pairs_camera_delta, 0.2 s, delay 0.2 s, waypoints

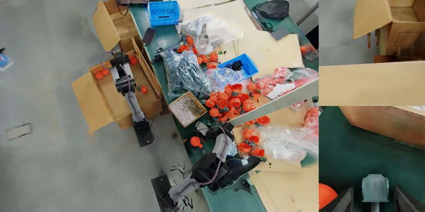R 258 169 1015, -48 -7 88, 56 -79 24, 43. L -298 -349 1139, -34 -57 74, 91 -40 11, 81. Camera 1336, 0 -28 -96

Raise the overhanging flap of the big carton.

R: position x=-1 y=+0 z=+0 rotation rx=+0.1 ry=-0.3 rz=+0.3 | L: position x=-18 y=-42 z=-30 rotation rx=+3.6 ry=-2.4 rz=-0.9 grip=+1
